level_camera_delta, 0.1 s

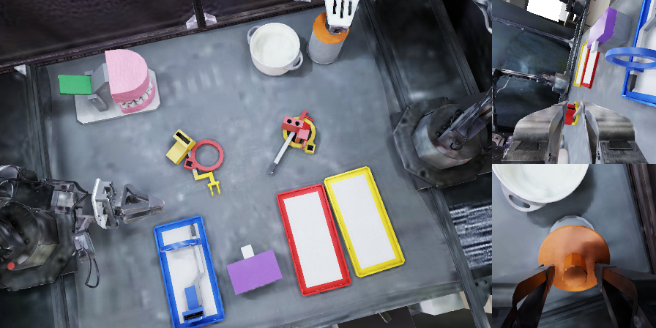R 190 772 518, -2 100 1, 15 -1 99, 39. L -176 770 107, 98 15 -10, -17 95 -28, 13. Camera 887, 0 97 24, 100 1 0

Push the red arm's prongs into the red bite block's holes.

R497464496500501499501 L500500500500500500501
